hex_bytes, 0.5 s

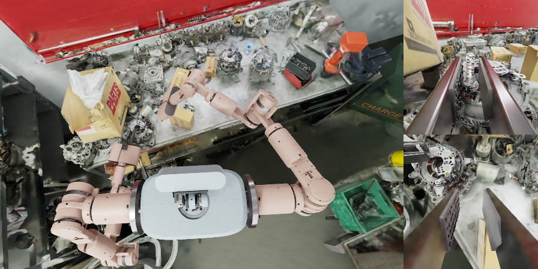R -219 1012 490, -52 84 15, 25 -1 97, 23. L -373 1107 415, 16 3 99, 99 0 -16, 15. Camera 1253, 0 94 34, 100 0 0

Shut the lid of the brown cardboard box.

800800800800800800B5085B8027D9800800800B3B
